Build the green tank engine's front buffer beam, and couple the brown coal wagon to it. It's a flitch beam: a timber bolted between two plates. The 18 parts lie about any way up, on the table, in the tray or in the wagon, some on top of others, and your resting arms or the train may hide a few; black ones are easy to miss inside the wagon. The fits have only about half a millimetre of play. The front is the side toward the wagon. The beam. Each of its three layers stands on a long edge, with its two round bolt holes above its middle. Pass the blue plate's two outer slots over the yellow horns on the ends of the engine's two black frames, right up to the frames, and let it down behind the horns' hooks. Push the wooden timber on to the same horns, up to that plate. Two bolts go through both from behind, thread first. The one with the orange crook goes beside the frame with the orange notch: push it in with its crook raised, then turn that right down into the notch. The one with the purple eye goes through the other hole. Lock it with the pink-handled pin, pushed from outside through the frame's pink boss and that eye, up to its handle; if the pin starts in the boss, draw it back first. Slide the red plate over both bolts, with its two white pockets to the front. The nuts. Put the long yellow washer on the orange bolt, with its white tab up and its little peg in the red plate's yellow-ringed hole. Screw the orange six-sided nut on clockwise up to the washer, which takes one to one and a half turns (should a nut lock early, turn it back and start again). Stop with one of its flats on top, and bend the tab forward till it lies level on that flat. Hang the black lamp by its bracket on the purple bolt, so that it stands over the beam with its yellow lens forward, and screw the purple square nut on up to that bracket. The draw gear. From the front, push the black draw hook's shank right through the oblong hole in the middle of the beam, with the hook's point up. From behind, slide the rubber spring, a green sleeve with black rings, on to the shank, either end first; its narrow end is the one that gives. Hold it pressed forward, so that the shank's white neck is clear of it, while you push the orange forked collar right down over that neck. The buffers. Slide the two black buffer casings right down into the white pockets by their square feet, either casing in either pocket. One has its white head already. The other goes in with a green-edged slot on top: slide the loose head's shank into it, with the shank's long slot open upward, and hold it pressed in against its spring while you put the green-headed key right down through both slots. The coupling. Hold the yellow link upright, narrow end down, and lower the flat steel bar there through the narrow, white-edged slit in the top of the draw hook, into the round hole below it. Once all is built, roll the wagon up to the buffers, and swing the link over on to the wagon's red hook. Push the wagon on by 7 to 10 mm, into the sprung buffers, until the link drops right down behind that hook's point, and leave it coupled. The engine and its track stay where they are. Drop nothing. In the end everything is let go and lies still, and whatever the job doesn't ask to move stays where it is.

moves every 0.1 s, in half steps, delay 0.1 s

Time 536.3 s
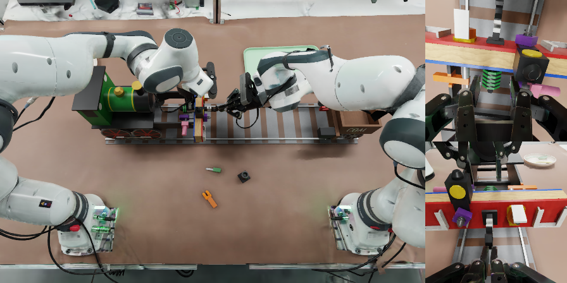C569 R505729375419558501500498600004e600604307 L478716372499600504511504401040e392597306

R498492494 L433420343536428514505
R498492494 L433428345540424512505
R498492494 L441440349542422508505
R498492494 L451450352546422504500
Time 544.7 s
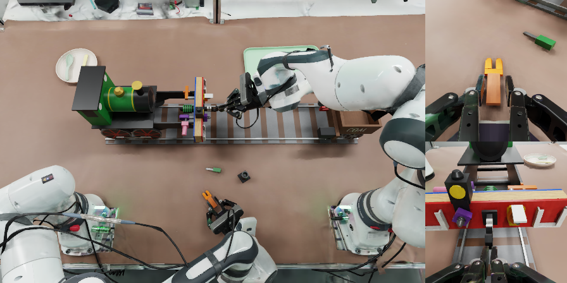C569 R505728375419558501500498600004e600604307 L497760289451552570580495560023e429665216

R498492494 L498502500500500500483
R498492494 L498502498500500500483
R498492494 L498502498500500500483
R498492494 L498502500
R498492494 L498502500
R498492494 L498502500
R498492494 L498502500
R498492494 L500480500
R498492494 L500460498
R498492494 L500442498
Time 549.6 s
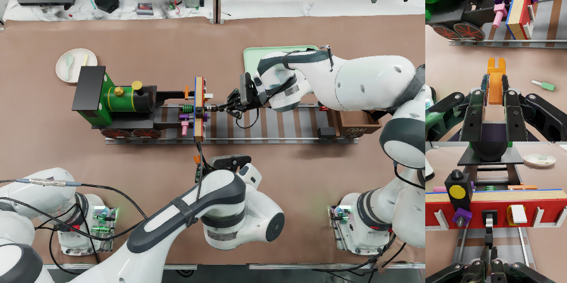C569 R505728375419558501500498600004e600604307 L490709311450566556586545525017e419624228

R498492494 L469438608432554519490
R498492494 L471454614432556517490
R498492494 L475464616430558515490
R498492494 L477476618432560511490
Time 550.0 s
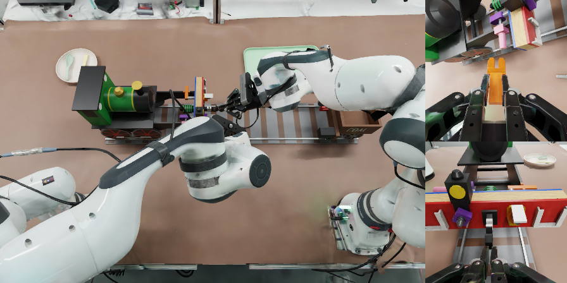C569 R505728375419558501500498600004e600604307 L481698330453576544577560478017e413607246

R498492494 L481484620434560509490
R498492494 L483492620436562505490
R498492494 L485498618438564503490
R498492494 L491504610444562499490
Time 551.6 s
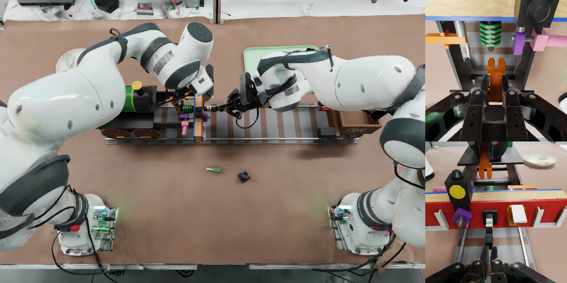C569 R505728375419558501500498600004e600604307 L464711372468595500500500400017e415601286

R498492494 L532498530506498498490
R498492494 L532494530506498496490
R498492494 L530494530506496496490
R498492494 L530494530506496496490
R498492494 L530494530504496496490
R498492494 L530494530504496496490
R498492494 L530494530504496496490
R498492494 L528494530504496496490
R498492494 L528494528504498496490
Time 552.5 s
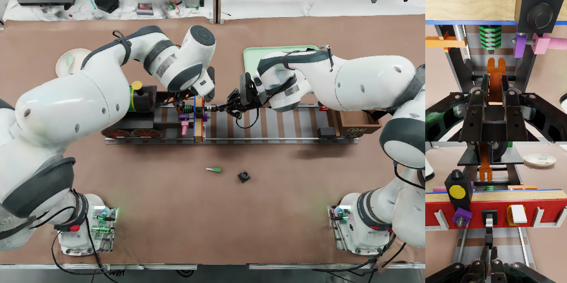C569 R505728375419558501500498600004e600604307 L465712372467595501500501400017e416602286

R498492494 L524496528
R498492494 L522498524
R498492494 L522498522
R498492494 L522498522
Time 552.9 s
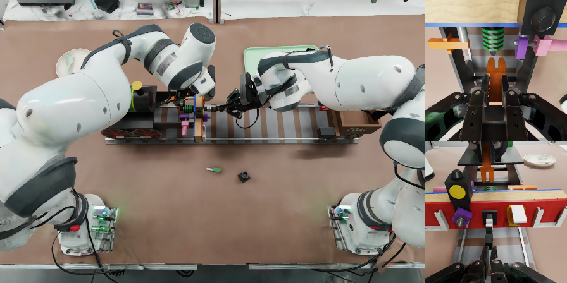C569 R505728375419558501500498600004e600604307 L465711373468595501500501400017e417602286

R498492494 L522496522
R498492494 L518498520
R498492494 L512500516
R498492494 L508500510
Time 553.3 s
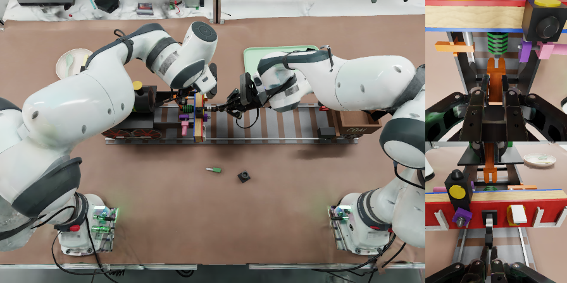C569 R505728375419558501500498600004e600604307 L467711375469595502500502400017e418603286

R498492494 L506500506
R498492494 L506498504
R498492494 L506498504
R498492494 L506498504
R498492494 L506498504
R498492494 L504502500500500506490
R498492494 L502506496500500512490
R498492494 L500510492500502518490
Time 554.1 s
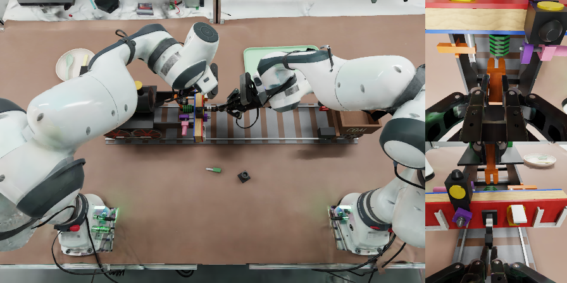C569 R505728375419558501500498600004e600604307 L468712375468595502500502400017e420604285

R498492494 L500508494500502516490
R498492494 L500502500500500512490
R498492494 L498498504500500506490
R498492494 L496492504
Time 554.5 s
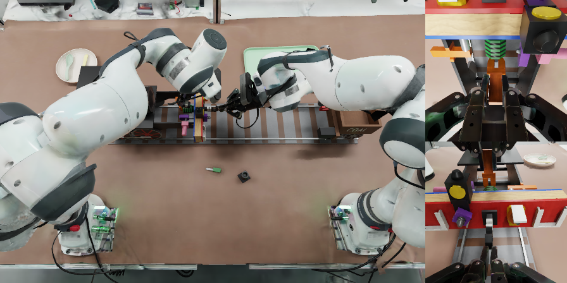C569 R505728375418558501500498600004e600604307 L468714374462593503498502400017e424607285

R498492494 L496490502
R498492494 L496490500
R498492494 L498490498
R498492494 L498492496
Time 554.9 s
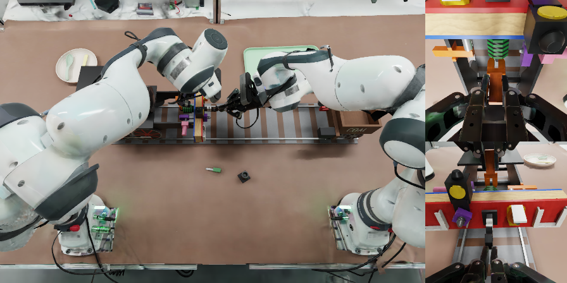C569 R505728375418558501500498600004e600604307 L468714375462592503498503400017e424607285

R498492494 L498492496
R498492494 L498492496
R498492494 L498492496
R498492494 L498492496
R498492494 L498492496
R498492494 L498494498
R498492494 L498496498
R498492494 L498496498
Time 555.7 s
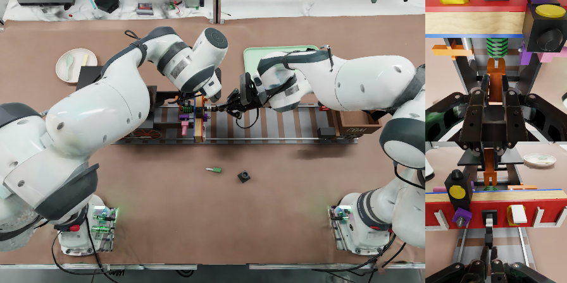C569 R505728375418558501500498600004e600604307 L468713375461592503499502400017e424607285

R498492494 L498496498
R498492494 L498496498
R498492494
R498492494
R498492494
R498492494
R498492494 L500500498
R498492494 L500504496500502496490
R498492494 L500504496
R498492494 L500504496
R498492494 L500504496
R498492494 L500504496
R498492494 L500504496
R498492494 L498504496
R498492494 L498504494
R498492494 L498504494
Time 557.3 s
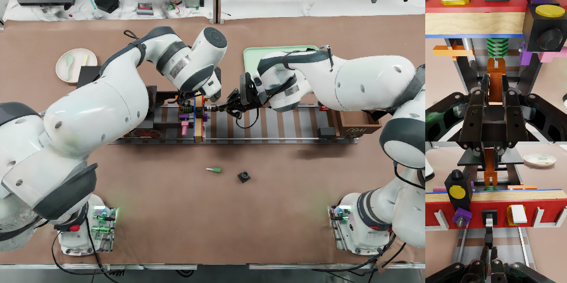C569 R505728375418558501500498600004e600604307 L468713375462593503498502400017e424607285

R498492494 L498502496
R498492494
R498492494
R498492494
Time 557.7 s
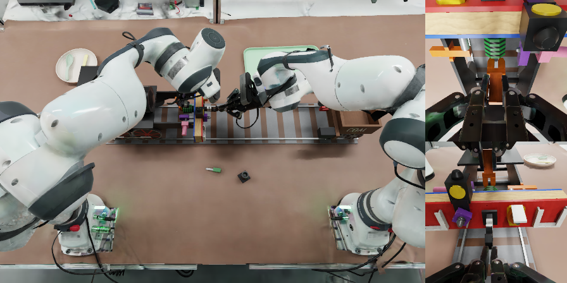C569 R505728375418558501500498600004e600604307 L468714374463593502498501400017e423606285

R498492494
R498492494 L506500502
R498492494 L510500502
R498492494 L514500502
R498492494 L518498502
R498492494 L522498504
R498492494 L524498506
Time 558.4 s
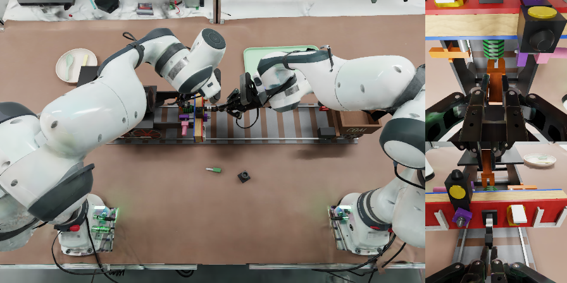C569 R505728375418558501500498600004e600604307 L468713373464593502498501400017e423606285

R498492494 L526498506
R498492494 L532498506
R498492494 L530498506
R498492494 L528498506
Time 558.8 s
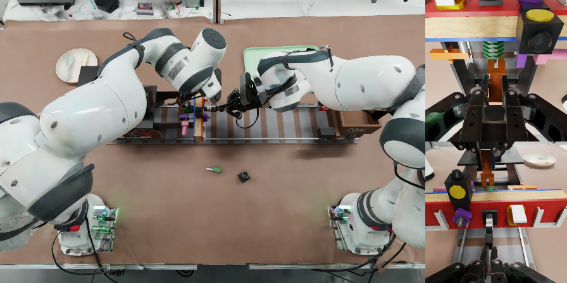C569 R505729375419558501500498600004e600604307 L469713373464593502498501400017e423606285

R498492494 L526498506
R498490494 L526498506
R498490494 L526500506
R498490494 L526500506
R498490494 L526500506
R498490494 L526500506
R498492494 L526498506
R498492494 L524498506
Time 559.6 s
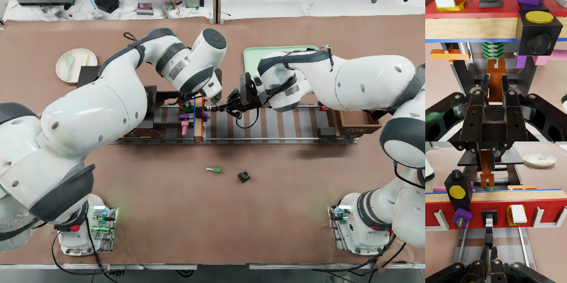C569 R505728375418558501500499600004e600604307 L469713373464593502498501400017e423607284

R498492494 L520498508
R498492494 L518498508
R498492494 L516498508
R498492494 L516498508
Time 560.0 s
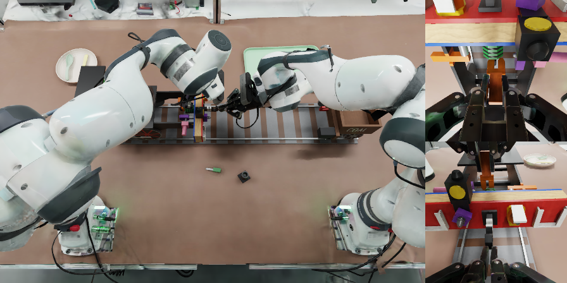C569 R505728375418558501500499600004e600604307 L470714373462592503497502400017e425608284

R498492494 L516498508
R498492494 L516498508
R498492494 L514498512500498496490
R498492494 L512498516
R498492494 L508498516
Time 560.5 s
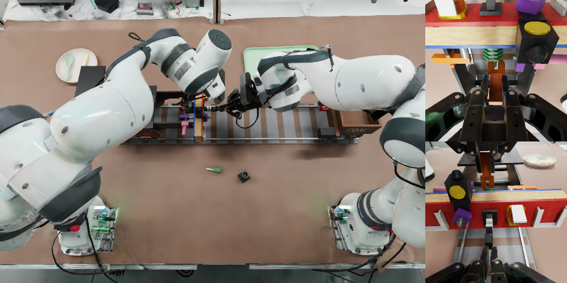C569 R505728375418558501500499600004e600604307 L471713373463593502498502400017e426608284

R498492494 L504498512
R498492494 L502498510
R498492494 L502496508
R498492494 L502496508
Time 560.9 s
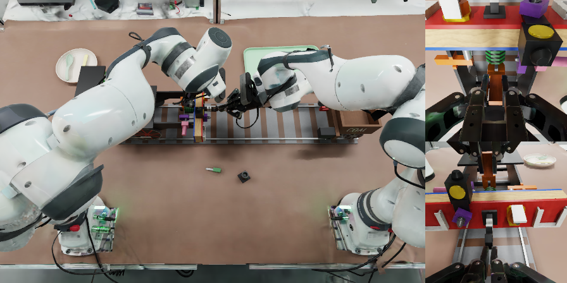C569 R505728375418558501500499600004e600604307 L472714374464593502499501400017e426609285

R498492494 L500496508
R498492494 L500496508
R498492494 L500496508
R498492494 L500496508
R498492494 L500496508
R498492494 L500496508
R498492494 L500498506
R498492494 L500498504
R498492494
R498492494
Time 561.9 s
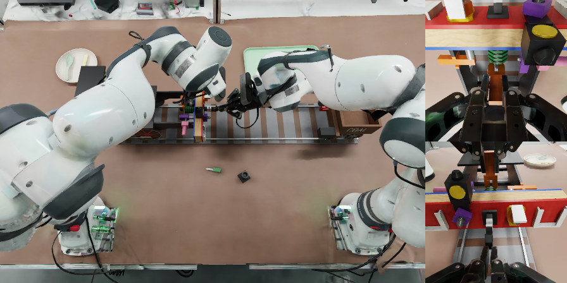C569 R505728375418558501500499600004e600604307 L472713375464593502498502400017e426609285

R498492494
R498492494 L498502498500498494490
R498492494 L498502498500498488490
R498492494 L496504496500498482490
R498492494 L494506494500500478490
R498492494 L492506488500500474490
R498492494 L490506478500500474490
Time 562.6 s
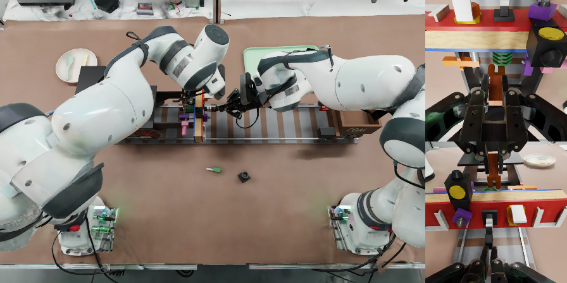C569 R505728375418558501500499600004e600604307 L473714377467595503499503400017e425608286

R498492494 L490506472498500478490
R498492494 L492504468496500484490
R498492494 L492506468496500488490
R498492494 L494506468496500490490
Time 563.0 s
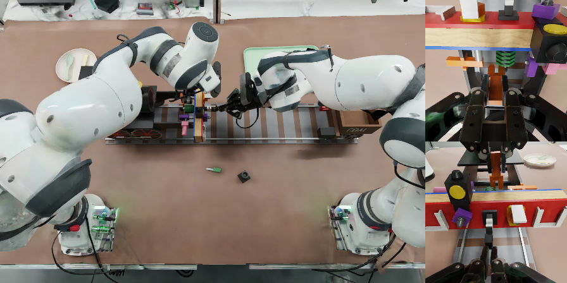C569 R505728375418558501500499600004e600604307 L472714378474596504500504400017e422605286

R498492494 L496506470498502492490
R498492494 L496506470498502492490
R498492494 L496506470498502492490
R498492494 L494506470496500492490
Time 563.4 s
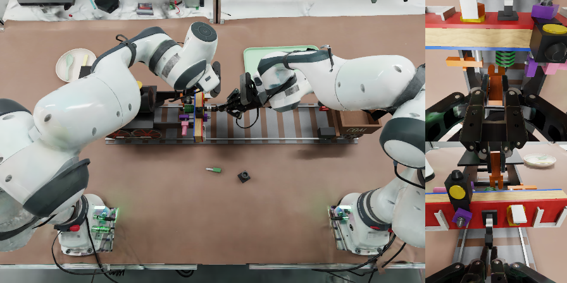C569 R505728375418558501500499600004e600604307 L472714378475597504500504400017e421605286

R498492494 L494506470496500492490
R498492494 L494506470496500492490
R498492494 L494506470496500492490
R498492494 L494506470496500494490
R498492494 L494506470496500494490
R498492494 L494506470496500494490
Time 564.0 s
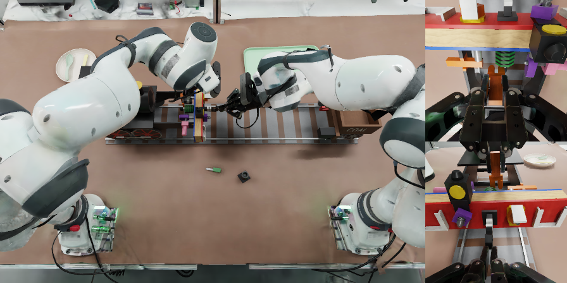C569 R505728375418558501500499600004e600604307 L472714377475597504499504400017e421605286

R498492494 L494506474496500494490
R498492494 L492508476496500494490
R498492494 L492508476496500496490
R498492494 L492508476
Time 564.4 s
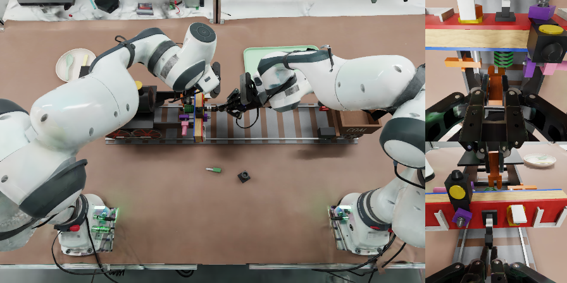C569 R505728375418558501500499600004e600604307 L472713377476597504499504400017e420604285

R498492494 L492508476
R498492494 L492506476
R498492494 L492508476
R498492494 L494506478
R498492494 L494506482
R498492494 L494504484
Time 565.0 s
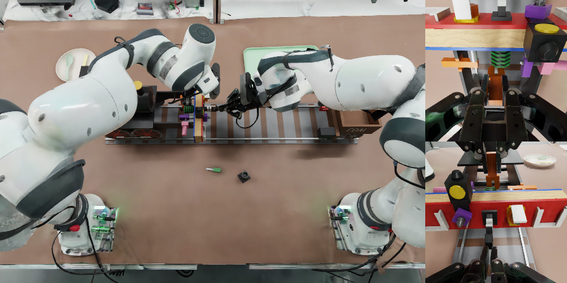C569 R505728375418558501500499600004e600604307 L472714376476597503499503400017e419604285

R498492494 L494504486
R498492494 L494504486
R498492494 L498504486
R498492494 L502502484
R498492494 L502502484
R498492494 L500502484
R498492494 L500502486
R498492494 L498502486
R498492494 L498502486
R498492494 L498502486
R498492494 L498502486
R498492494 L498502486
R498492494 L498502488
R498492494 L498502490
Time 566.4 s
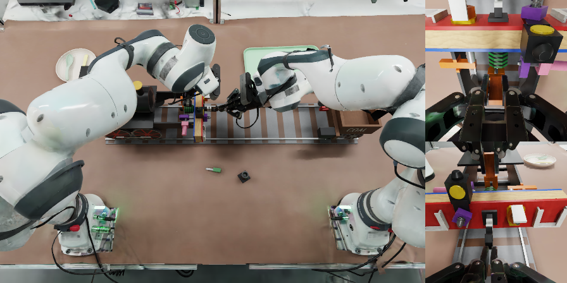C569 R505728375418558501500499600004e600604307 L472714375477597503499503400017e419604285

R498492494 L498502494
R498492494
R498492494
R498492494
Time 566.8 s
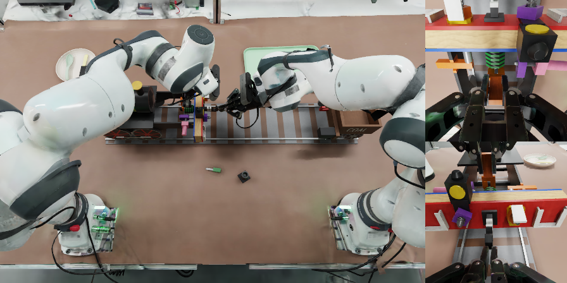C569 R505728375418558501500499600004e600604307 L472714374477597502499502400017e418603285

R498492494
R498492494
R498492494
R498492494 L500500498
R498492494 L500502496
R498492494 L500502494
R498492494 L500502490
R498492494 L500502492
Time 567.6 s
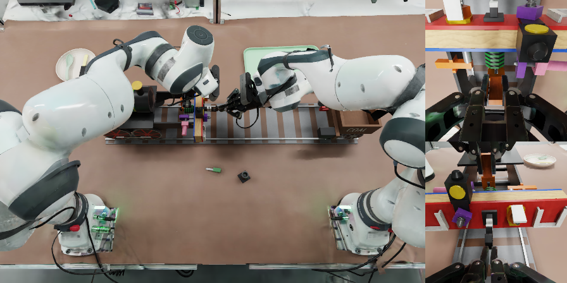C569 R505728375418558501500499600004e600604307 L472714373478597503499502400017e418603285

R498492494 L498502492
R498492494 L498502492
R498492494 L498502492
R498492494 L498502492
R498492494 L498502492
R498492494 L498502492
R498492494 L498502494
R498492494 L498502494
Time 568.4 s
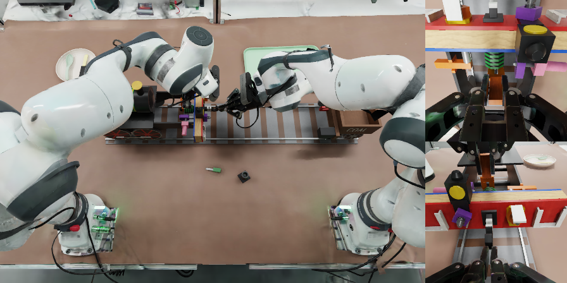C569 R505728375418558501500499600004e600604307 L472714373478598503500503400017e418603284

R498492494 L498502494
R498492492 L498502498498502500490
R498492492 L500504500
R498492492 L500506502
R498492492 L500508506498500498490
R498492492 L500512506
R498492492 L500518506
R498492492 L500522506
R498492494 L500526506
R498492492 L500526506
R498492492 L500526506
R498492492 L500524506
R498492492 L500522504
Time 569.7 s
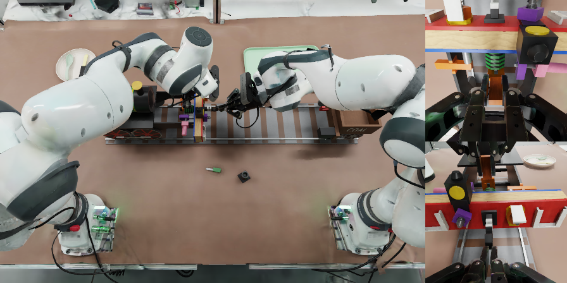C569 R505728375418557501500499600004e600604307 L472715373479598503500503400017e418603284

R498492492 L500518502
R498492492 L500518502
R498492492 L500518502
R498492492 L500518502
R498492492 L500524502
R498492492 L502530504
R498492492 L502530504
R498492492 L502534504
